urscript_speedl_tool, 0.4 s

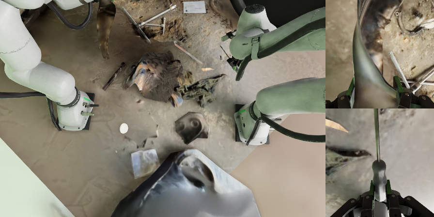R 400 938 495, 14 97 -20, 87 -3 48, 22. L -307 908 883, 20 93 32, 96 -25 12, 67. Camera 1041, 1 96 27, 100 -1 0

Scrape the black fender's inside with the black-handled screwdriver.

speedl(in_tool([0.142, -0.141, -0.122, -0.02, 0.08, -0.15]), a=5) # right
rq_move(255) # right
speedl(in_tool([-0.147, 0.062, -0.077, -0.03, -0.03, 0.10]), a=5) # left
rq_move(176) # left
